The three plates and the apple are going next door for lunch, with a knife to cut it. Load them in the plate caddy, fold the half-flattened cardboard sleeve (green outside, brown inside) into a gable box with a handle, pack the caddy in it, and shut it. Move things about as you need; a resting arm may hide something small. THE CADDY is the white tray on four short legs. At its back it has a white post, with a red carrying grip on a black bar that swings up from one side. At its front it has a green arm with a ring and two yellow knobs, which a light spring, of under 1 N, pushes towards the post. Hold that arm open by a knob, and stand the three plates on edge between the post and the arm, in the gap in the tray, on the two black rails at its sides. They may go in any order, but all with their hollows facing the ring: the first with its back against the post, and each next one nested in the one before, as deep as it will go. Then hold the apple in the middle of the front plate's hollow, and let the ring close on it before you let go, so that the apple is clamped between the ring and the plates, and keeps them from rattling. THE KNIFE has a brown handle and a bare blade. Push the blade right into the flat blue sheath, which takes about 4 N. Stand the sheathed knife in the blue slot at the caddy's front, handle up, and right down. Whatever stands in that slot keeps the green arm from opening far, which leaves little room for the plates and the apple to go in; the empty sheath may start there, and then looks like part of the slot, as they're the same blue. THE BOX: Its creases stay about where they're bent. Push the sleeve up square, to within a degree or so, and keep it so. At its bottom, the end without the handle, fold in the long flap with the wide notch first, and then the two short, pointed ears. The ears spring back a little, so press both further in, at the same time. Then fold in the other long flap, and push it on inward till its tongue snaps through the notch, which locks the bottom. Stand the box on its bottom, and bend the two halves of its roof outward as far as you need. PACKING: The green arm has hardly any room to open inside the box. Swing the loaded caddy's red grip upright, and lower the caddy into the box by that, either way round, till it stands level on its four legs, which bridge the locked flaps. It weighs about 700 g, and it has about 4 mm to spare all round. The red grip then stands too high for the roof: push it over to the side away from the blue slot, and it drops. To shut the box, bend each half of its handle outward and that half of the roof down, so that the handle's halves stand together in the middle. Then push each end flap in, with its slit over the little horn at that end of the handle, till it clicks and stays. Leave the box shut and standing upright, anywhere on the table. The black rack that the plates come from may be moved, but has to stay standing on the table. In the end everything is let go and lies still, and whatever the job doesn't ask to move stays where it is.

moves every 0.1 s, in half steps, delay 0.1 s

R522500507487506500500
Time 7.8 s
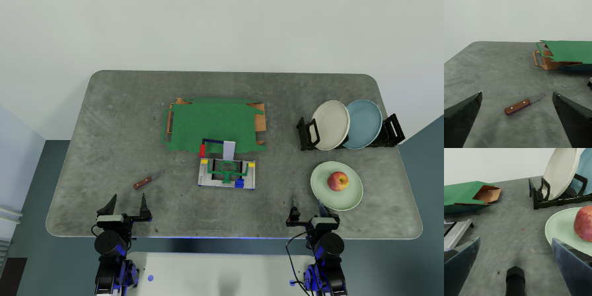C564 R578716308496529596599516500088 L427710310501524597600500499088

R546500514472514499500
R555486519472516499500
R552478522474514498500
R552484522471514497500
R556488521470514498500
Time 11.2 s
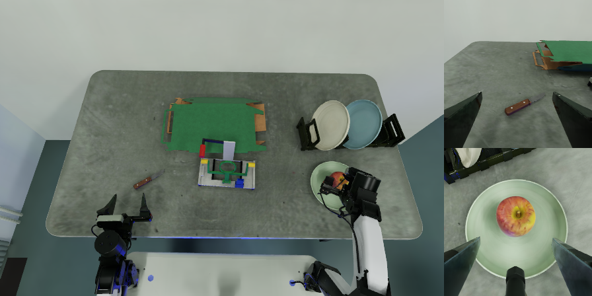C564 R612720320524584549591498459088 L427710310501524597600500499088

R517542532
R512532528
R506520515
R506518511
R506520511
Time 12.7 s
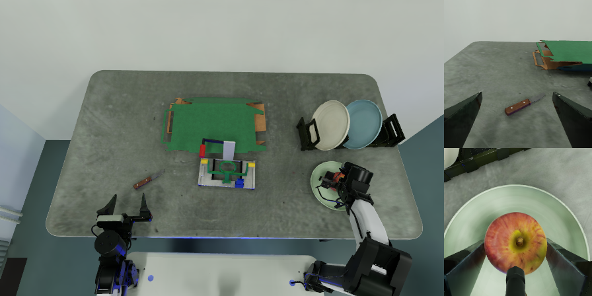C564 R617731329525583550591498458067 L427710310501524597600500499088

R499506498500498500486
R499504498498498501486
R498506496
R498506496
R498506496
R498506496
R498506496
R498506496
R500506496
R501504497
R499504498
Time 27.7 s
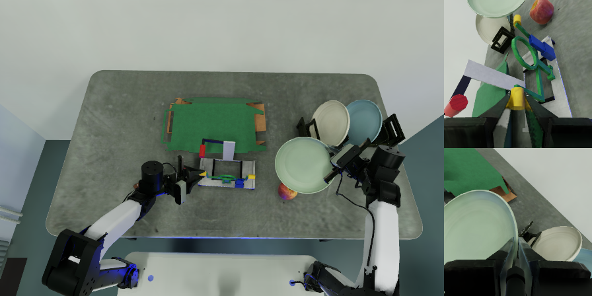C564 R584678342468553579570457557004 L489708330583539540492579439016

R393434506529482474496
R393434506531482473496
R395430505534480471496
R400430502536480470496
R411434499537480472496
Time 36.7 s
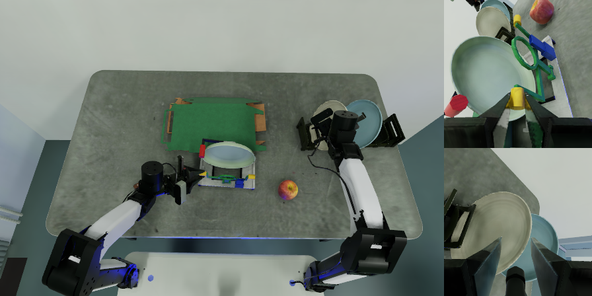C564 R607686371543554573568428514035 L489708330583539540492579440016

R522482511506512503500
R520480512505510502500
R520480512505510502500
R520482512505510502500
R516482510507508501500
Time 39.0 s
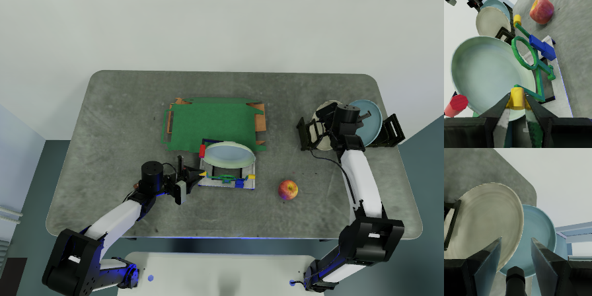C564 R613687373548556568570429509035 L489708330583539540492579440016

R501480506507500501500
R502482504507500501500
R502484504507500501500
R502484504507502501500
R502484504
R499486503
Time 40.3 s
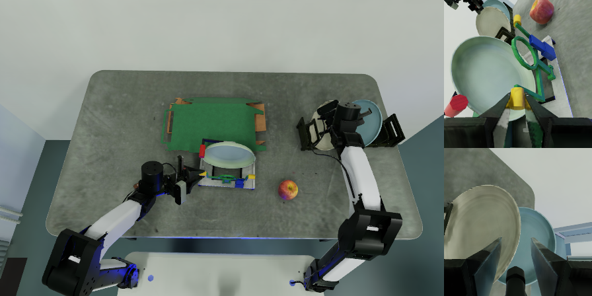C564 R615689377549554568569428507035 L489708330583539540492579440016

R510498520
R508492516506500499500
R509490518506500499500
R510494520505500497500
R509496518
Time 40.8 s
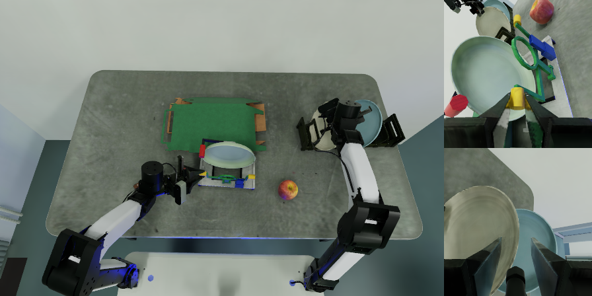C564 R618691381550554568568427507035 L489708330583539540492579440016

R509496518
R508492516506498499500
R505490513506498499500
R503488510
R502490508504500498465
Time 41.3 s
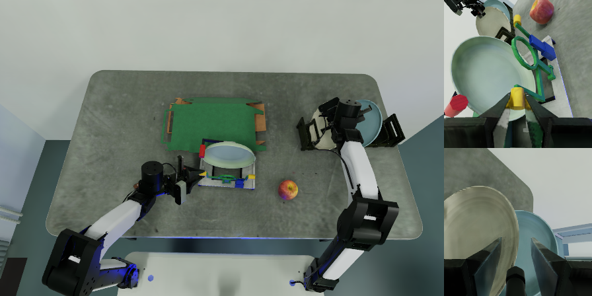C564 R619692382551553568568427507035 L489708330583539540492579440016

R502490508504500498465
R501490506504500500480
R500492504
R500492504
R500492504
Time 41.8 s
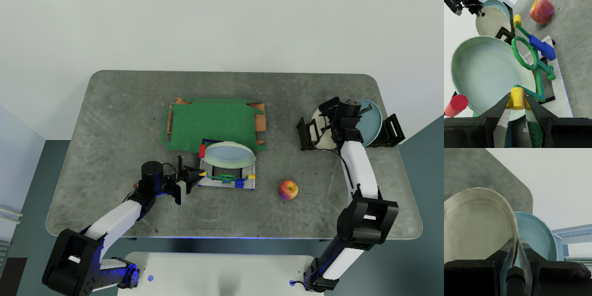C564 R619692383550553568568427507005 L489708330583539540492579440016

R500492504
R500492504
R500494504
R502494504
R501494502
R501492502
R501494502
R501494502
R501492502
R501494502
R501494502
R501494502
R501494502
R511456503
R522420504
R522396502
R517400498
R490422480495492498496
R466436468495486496496
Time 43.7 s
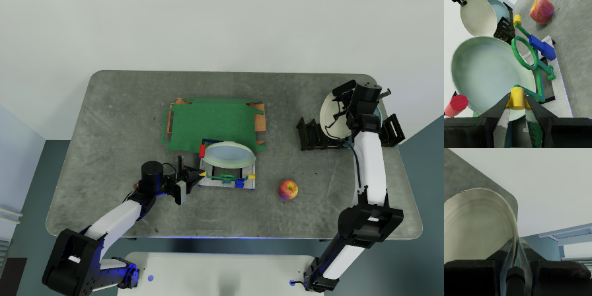C564 R623671384551550570568426503005 L489708330583539540492579440016

R447458458497480495496
R438464454503476494496
R439476453503476494496
R438480455503476494496
R438478455505476493496
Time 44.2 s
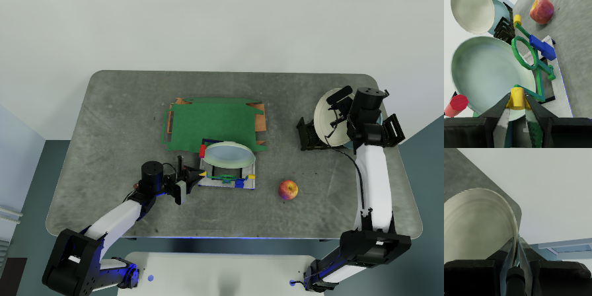C564 R610663374541549577564424515005 L489708330583539540492579440016

R438478455505474493496
R463482472504484495496
R462484470504484495496
R451486462503480494496
R437480452505476493496
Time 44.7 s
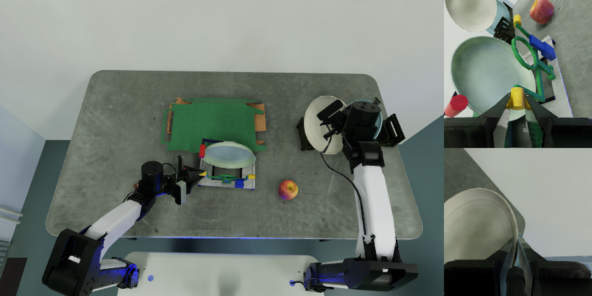C564 R597660364528546584558422524005 L489708330583539540492579440016

R459482469506484495496
R461486468504484495496
R453486461503480494496
R438480451503476494496
R461484468504484495496
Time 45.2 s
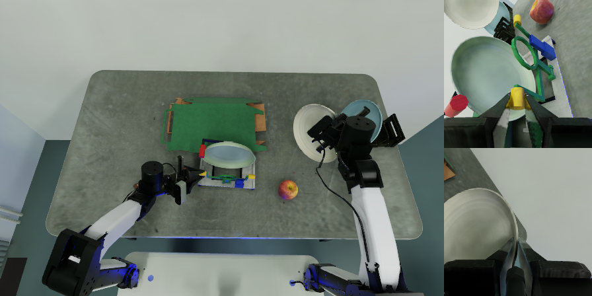C564 R586656356518543589551419529005 L489708330583539540492579440016

R463492467502484495496
R452492460501482493496
R437482449503476494496
R462486466503484496496
R465492467502484495496
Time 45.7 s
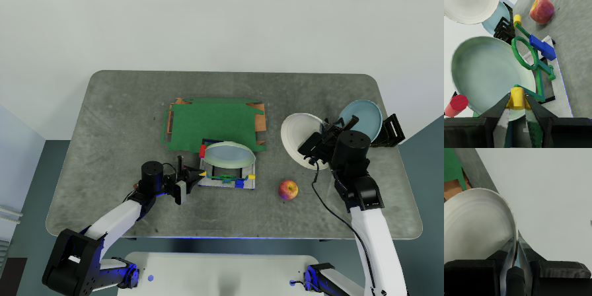C564 R575652347505540591544417534005 L489708330583539540492579440016

R454494459502482495496
R441486447503476494496
R465488467504486495496
R462494470502484495496
R447496467503480494496
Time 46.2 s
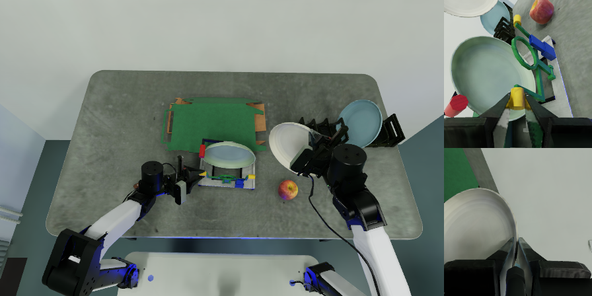C564 R564650339493538592536415538005 L489708330583539540492579440016

R439492460503476494496
R438494471506474495496
R433500480506472495496
R444500488506478495496
R440502497507476496496
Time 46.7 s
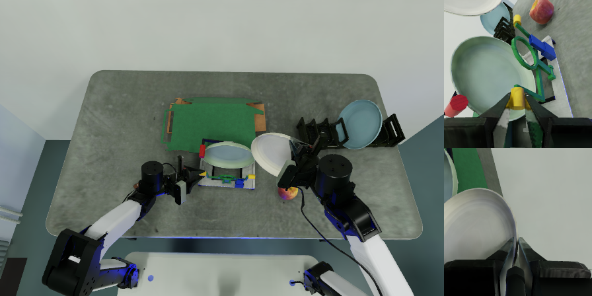C564 R548650333476537590525413542005 L489708330583539540492579440016

R434508507508472498496
R439508509508474498496
R438508512508474498496
R436506515510472497496
R438510514508472498496
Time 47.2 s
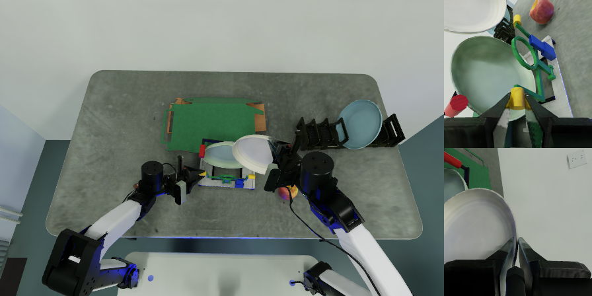C564 R534653335460534585514411543005 L489708330583539540492579440016

R461502507506482499496
R468498503507486501496
R469500505507486501496
R467502506504486500496
R472504503504488498496
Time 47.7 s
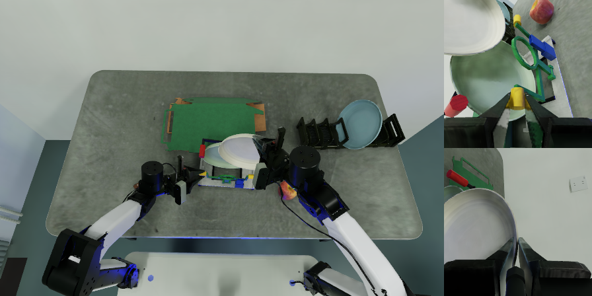C564 R524656337448532579508409542005 L489708330583539540492579440016

R479498502504490500496
R483492502505492502496
R483494502505492502496
R482494500504492500496
R480494501504492500496
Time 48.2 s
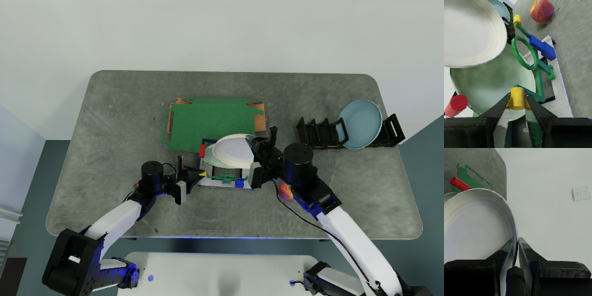C564 R520657338444532576505409541005 L489708330583539540492579440016

R487494500504494500496
R493492499504496500496
R496490497
R496492497
R498490496
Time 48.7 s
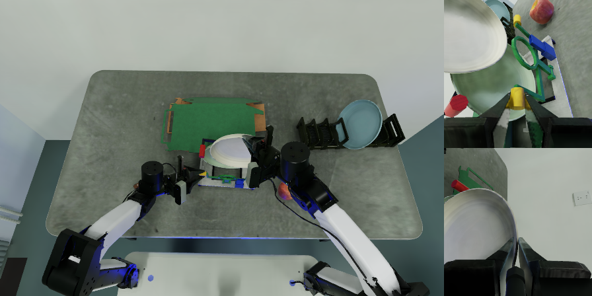C564 R518657339442531575503409541005 L489708330583539540492579440016

R499490498
R499492498
R499494498
R499494498
R499494498
R499494498
R499494498
R500496500
R500496500
R502496499
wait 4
R498528496504500503496
R493558495505500502496
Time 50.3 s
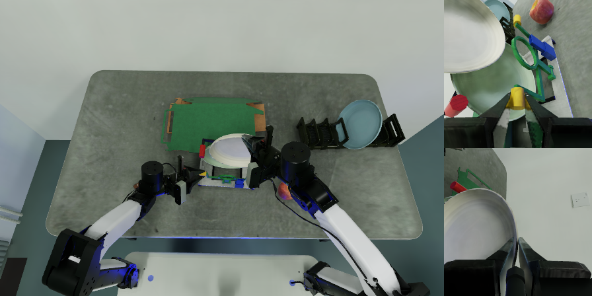C564 R518657338441529575504408539005 L489708330583539540492579440016

R492558497
R492556497507500501496
R492560497511500503496
R494554497507500501496
R489544506505502502496
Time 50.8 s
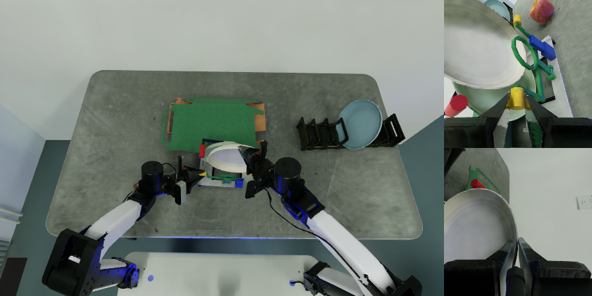C564 R516672336440527575504407536005 L489708330583539540492579440016

R481544512505502502496
R475554517
R474550520504502498496
R480536522
R485530519504502500496
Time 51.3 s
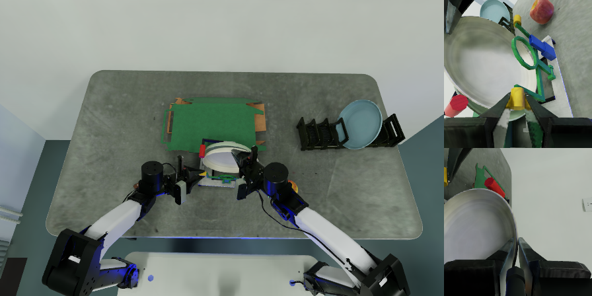C564 R511682339440524576504406533005 L489708330583539540492579440016

R494520519
R500514518
R502510512
R501506506
R500504504500502500522
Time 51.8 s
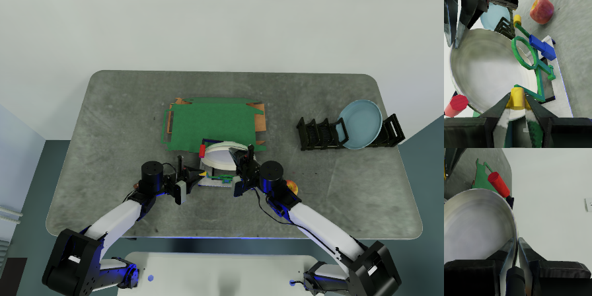C564 R510686343440523577504405532005 L489708330583539540492579440016

R500504504500502500522
R502504504500502500516
R502510504
R503512501
R503514501
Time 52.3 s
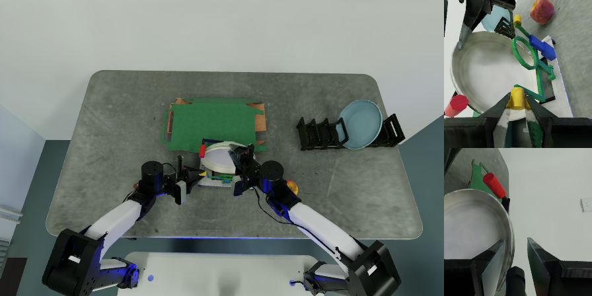C564 R509684343440521577505405530026 L489708330583539540492579440016

R503514501
R503514501
R503514501
R521508480
R540498456
R541492454
R549488463
R559492470494498497500
R565486469
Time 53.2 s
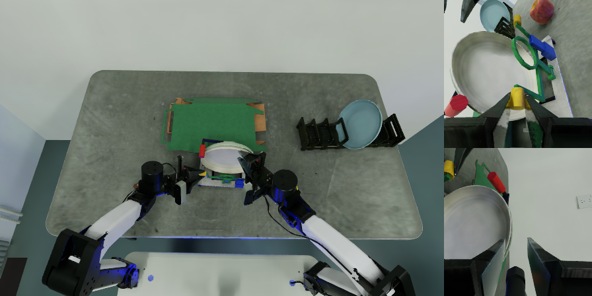C564 R520680335441521578506405530026 L489708330583539540492579440016

R569492480493504499509
R570500491491508500509
R569504498491510500505
R569508507488514504500
R569512516487520505500
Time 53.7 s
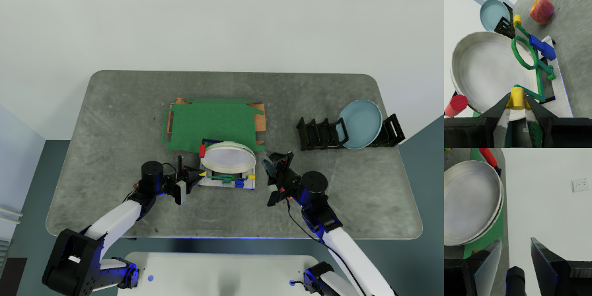C564 R538676334447522582509406532035 L489708330583539540492580440016

R569514520485522506500
R568510523486524507500
R569506525487524509500
R570508527487524509500
R570508527486524507500
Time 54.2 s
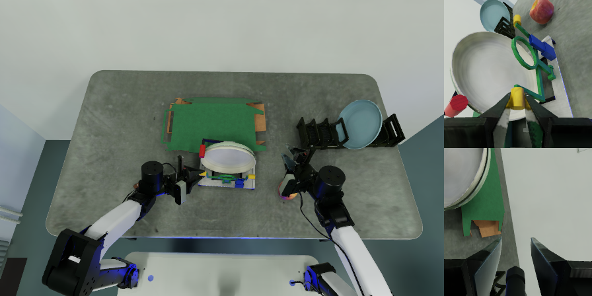C564 R556678341464528589521410537035 L489708330583539540492580440016

R569508525486524507500
R569508525487526509500
R572510526487526509500
R573508527487526509500
R573508527487526509500
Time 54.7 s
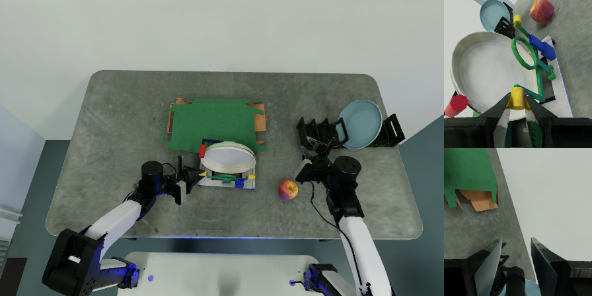C564 R572679347479534592532414539035 L489708330583539540492580440016

R572510526489528508500
R574510525489528508500
R574508525489528508500
R572508526489528510500
R572510526491528509500
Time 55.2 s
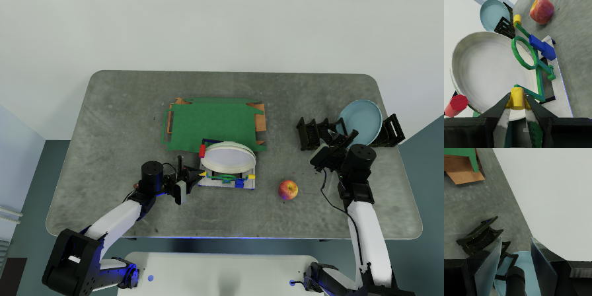C564 R591680355499541591547419537035 L489708330583539540492580440016

R572510526491528509500
R574508525492528511500
R574508525494528510500
R574510525494530510500
R572510526494530510500
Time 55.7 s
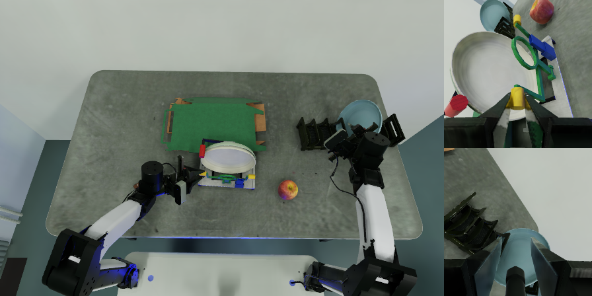C564 R610682362517546587559424528035 L489708330583539540492580440016

R572510526492530511500
R571510524492528511500
R573512523492528511500
R573512523491530509500
R567514521493528508500
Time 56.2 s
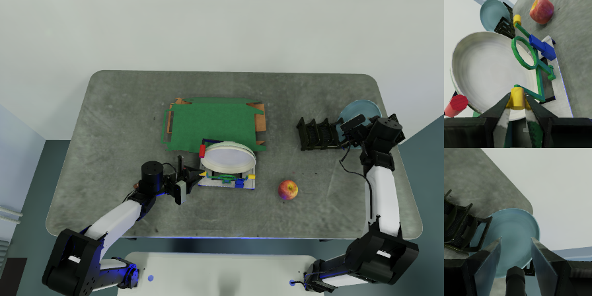C564 R627682369533551579568429517035 L489708330583539540492580440016

R544512511495518507500
R536512508495516507500
R533508512497514506500
R533510512497514506500
R529512508496512505500
